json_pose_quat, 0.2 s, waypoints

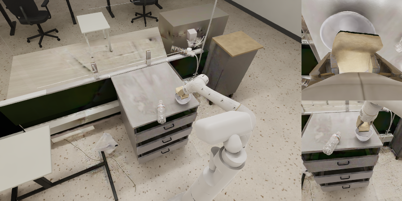R 655 -115 114, 50 11 -86, -22 98 0, 69. Camera -174 435 1138, 62 -21 -76, -32 -95 0
{"arm": {"position": [0.655, -0.115, 0.114], "rotation": [0.267, -0.107, 0.957, 0.030], "gripper": 0.069}}

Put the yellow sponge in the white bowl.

{"arm": {"position": [0.654, -0.121, 0.115], "rotation": [0.271, -0.104, 0.956, 0.030], "gripper": 0.030}}
